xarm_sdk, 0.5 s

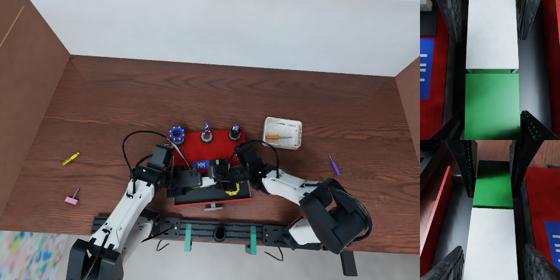R 170 54 89, -15 85 -51, 98 20 3, 44. L 156 125 87, 10 -56 -82, -98 -18 0, 30. Camera -15 52 931, 38 1 -92, 7 -100 1
right.set_servo_cartesian([170.0, 53.9, 88.9, 176.1, -59.4, 104.8])
right.set_gripper_position(384)
left.set_servo_cartesian([156.0, 124.7, 87.1, -179.9, -34.8, -80.0])
left.set_gripper_position(259)

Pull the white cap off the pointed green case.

right.set_servo_cartesian([171.1, 54.1, 85.0, 179.0, -58.8, 101.7])
right.set_gripper_position(0)
left.set_servo_cartesian([156.5, 126.1, 86.3, -179.5, -34.2, -80.1])
left.set_gripper_position(0)
